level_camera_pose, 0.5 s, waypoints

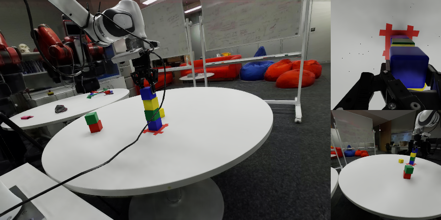R -100 140 685, 1 100 -2, -85 2 52, 50. Camera 319, -6 32 94, 98 17 0
R475535421501600498415502552050

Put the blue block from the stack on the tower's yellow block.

R475534423500600500414500551010
